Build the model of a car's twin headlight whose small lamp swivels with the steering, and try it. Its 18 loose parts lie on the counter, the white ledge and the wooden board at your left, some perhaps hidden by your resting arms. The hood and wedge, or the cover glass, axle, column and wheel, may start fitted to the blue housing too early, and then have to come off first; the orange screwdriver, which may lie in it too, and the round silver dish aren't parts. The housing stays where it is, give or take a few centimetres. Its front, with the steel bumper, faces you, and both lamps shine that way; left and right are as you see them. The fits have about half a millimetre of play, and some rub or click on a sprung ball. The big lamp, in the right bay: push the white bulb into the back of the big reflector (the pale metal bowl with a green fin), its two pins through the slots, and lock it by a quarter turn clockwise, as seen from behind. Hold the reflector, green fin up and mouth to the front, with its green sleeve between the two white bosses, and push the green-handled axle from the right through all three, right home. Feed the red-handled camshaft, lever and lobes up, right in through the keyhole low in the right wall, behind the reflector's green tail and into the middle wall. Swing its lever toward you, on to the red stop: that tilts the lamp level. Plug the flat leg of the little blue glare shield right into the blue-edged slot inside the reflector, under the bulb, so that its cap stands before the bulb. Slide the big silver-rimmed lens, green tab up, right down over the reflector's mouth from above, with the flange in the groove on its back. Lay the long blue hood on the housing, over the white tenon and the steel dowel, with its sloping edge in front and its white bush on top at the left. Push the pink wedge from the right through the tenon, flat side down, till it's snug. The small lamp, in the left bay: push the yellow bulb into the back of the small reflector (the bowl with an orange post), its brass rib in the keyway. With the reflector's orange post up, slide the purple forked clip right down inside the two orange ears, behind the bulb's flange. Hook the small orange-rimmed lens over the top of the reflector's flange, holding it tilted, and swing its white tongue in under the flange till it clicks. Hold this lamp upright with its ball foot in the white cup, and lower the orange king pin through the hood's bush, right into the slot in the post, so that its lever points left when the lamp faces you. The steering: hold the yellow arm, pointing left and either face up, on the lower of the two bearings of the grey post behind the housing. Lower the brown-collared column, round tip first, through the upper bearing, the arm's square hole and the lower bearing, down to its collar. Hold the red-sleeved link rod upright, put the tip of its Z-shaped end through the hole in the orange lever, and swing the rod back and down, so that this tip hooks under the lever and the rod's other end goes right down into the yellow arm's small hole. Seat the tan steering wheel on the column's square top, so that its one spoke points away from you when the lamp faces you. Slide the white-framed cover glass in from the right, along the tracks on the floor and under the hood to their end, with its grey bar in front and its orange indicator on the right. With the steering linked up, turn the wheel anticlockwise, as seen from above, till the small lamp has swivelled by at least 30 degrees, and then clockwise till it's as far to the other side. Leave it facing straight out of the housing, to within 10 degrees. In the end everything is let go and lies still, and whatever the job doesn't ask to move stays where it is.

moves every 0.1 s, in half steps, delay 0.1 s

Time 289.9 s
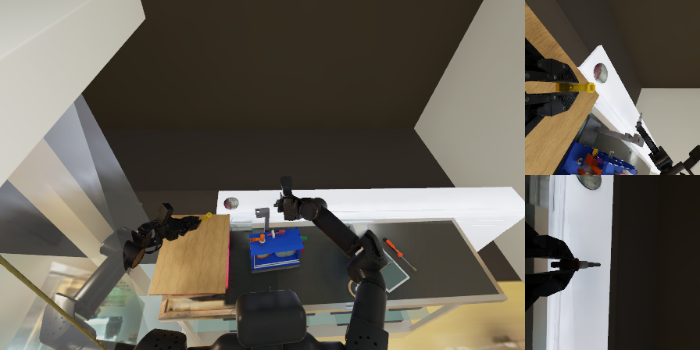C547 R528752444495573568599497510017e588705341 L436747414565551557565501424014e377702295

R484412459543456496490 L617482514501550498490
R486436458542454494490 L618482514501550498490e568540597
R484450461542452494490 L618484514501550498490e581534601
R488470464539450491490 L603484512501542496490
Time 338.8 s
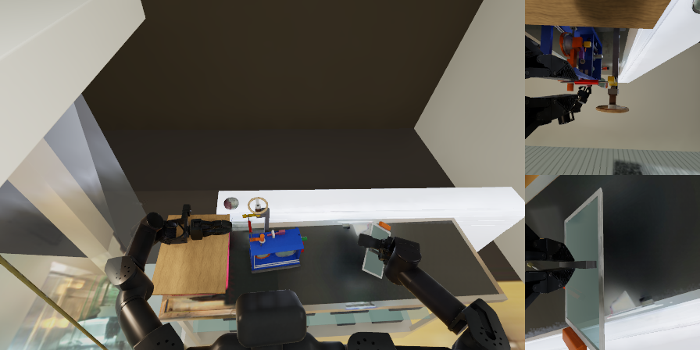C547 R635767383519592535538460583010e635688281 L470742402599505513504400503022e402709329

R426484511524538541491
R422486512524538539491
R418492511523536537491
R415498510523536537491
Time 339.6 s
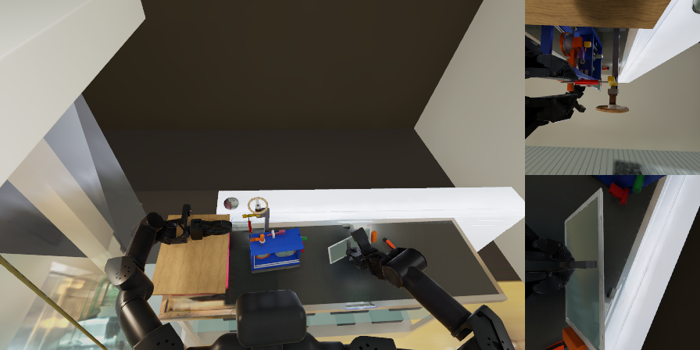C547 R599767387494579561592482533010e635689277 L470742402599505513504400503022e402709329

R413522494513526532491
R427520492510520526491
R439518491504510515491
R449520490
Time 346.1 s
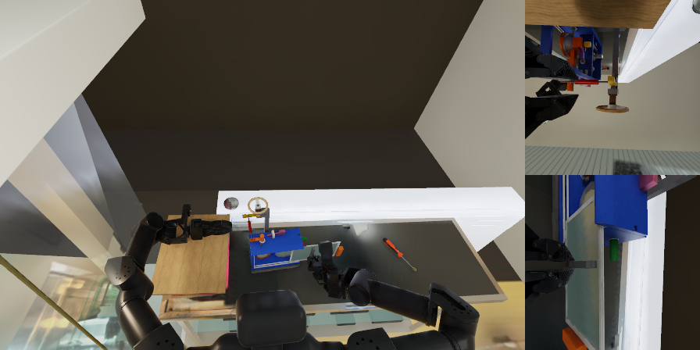C547 R559774383489571570599500515010e632695294 L470742402599505513504400503022e402709329

R487500498
R487500498
R487500498
R485500498
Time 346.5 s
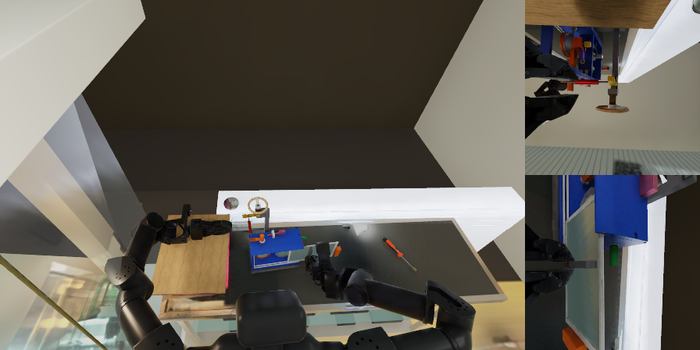C547 R557774382489571570599500515010e632696296 L470742402599505513504400503022e402709329

R485500498
R485500498
R485500498
R487500498
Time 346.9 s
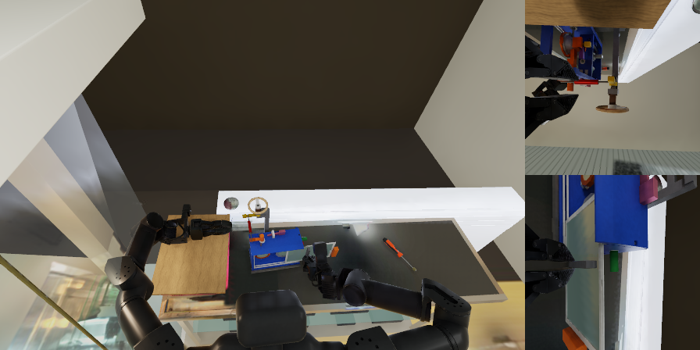C547 R554774382489571570599500515010e631696298 L470742402599505513504400503022e402709329

R487500498
R485500498
R487500498
R487500498
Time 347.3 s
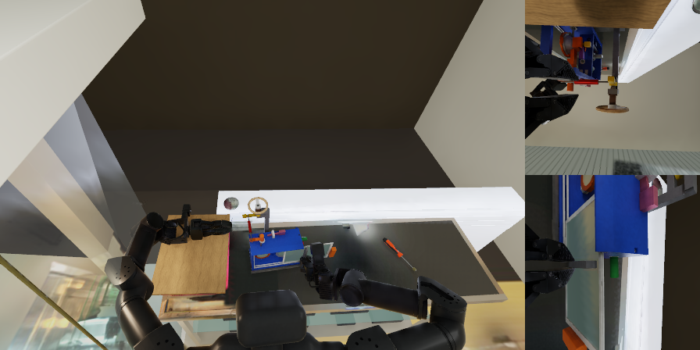C547 R551774382489571570599500515010e630697300 L470742402599505513504400503022e402709329

R485500498
R485500498
R487500498
R487500498
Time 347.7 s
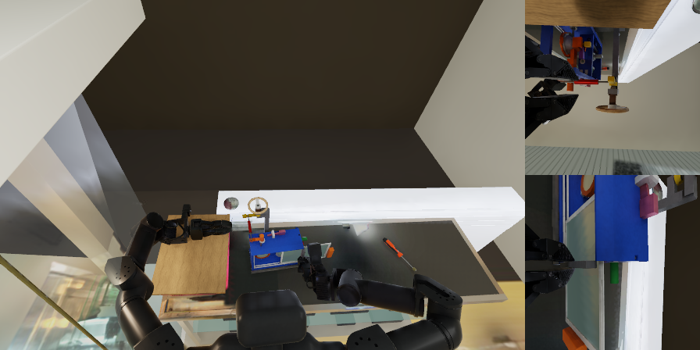C547 R549774381489571570599500515010e629698303 L470742402599505513504400503022e402709329

R487500499
R485500498
R485500498
R487500499
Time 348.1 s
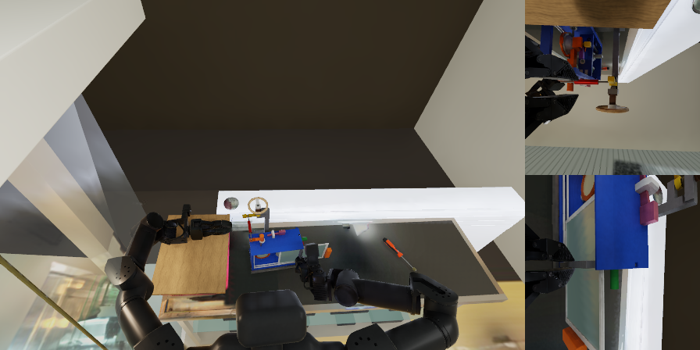C547 R546774381489571570599500515010e628699305 L470742402599505513504400503022e402709329

R487500499
R487500499
R487500499
R487500499
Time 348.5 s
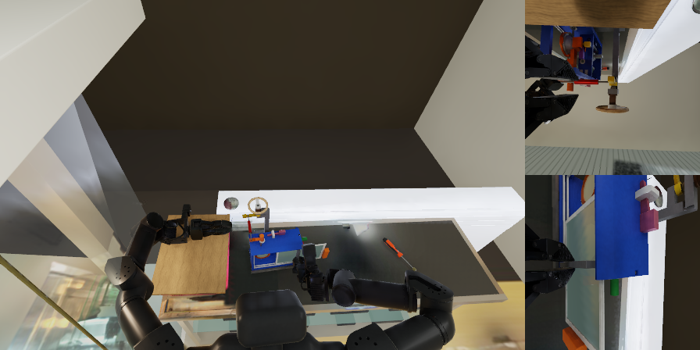C547 R543774380489571570599501515010e626700307 L470742402599505513504400503022e402709329

R487500499
R489500499
R494500500
hold
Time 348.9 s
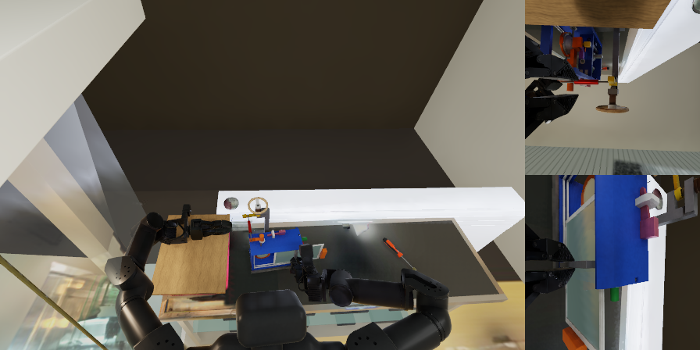C547 R541774380489571570599501515010e625701309 L470742402599505513504400503022e402709329

hold
hold
R496500499
R489500499
R487500499
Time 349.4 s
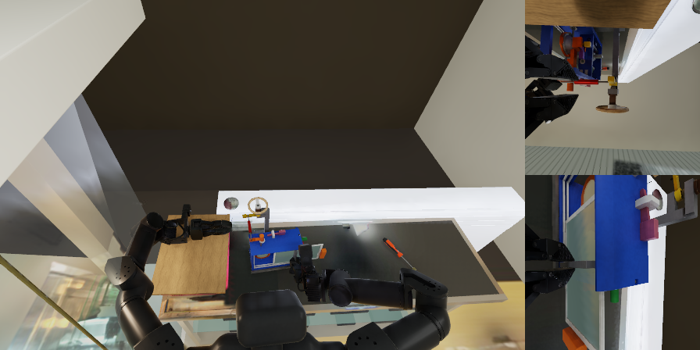C547 R540774380489571570599500515010e625701310 L470742402599505513504400503022e402709329

R487500498
R487500498
R487500498
R485500498
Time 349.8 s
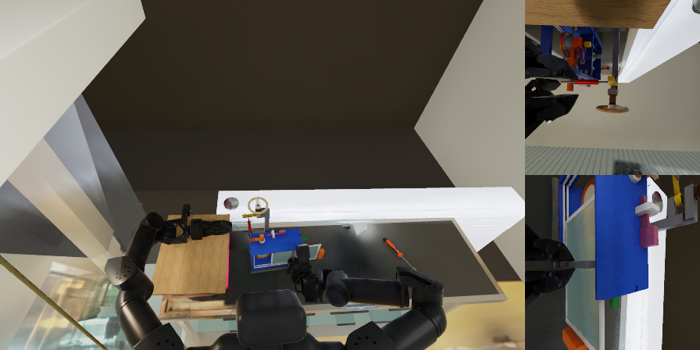C547 R538774380489571570599500515010e623702312 L470742402599505513504400503022e402709329

R485500498
R485500500
R485502500
R485500498
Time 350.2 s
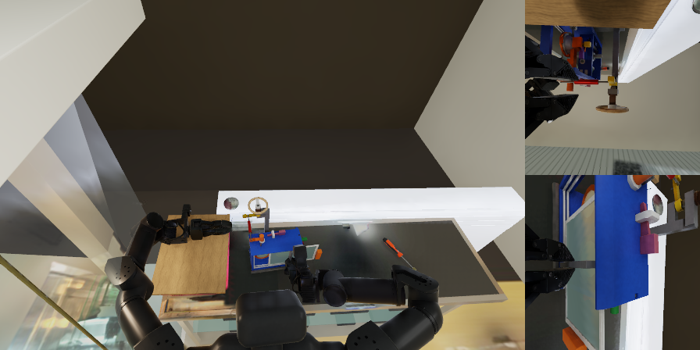C547 R535774379489571570599500515010e622703314 L470742402599505513504400503022e402709329

R489500499
R487500499
R485500498
R485502500
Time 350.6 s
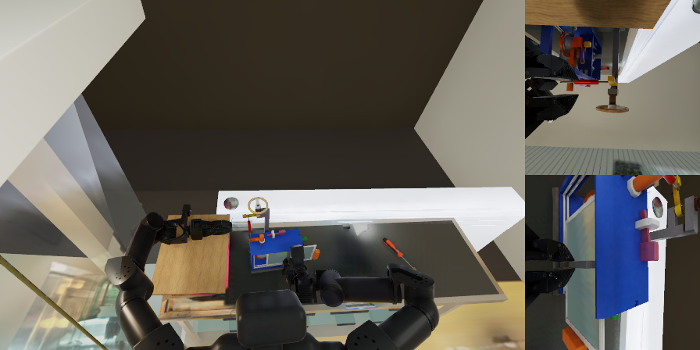C547 R532774379489571570599500515010e620704316 L470742402599505513504400503022e402709329

R485502500
R487500499
R489500499
R487500499
